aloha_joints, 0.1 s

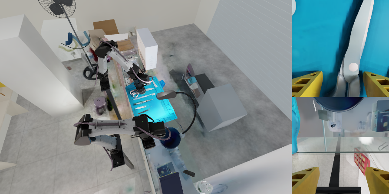R joints -10 71 59 -70 -1 -10, 215 -345 145, 13 0 -99, 0 -100 0, 59. L joints -38 107 64 -37 -9 -45, 298 112 18, 22 3 -97, 14 -99 0, 53. Camera 141 -547 930, 16 53 -84, 96 -29 0
[-0.663, 1.876, 1.114, -0.651, -0.153, -0.789, 0.56, -0.176, 1.243, 1.026, -1.228, -0.016, -0.171, 0.63]

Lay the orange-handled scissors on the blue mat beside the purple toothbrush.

[-0.666, 1.867, 1.129, -0.664, -0.158, -0.791, 0.58, -0.176, 1.243, 1.026, -1.228, -0.016, -0.171, 0.64]
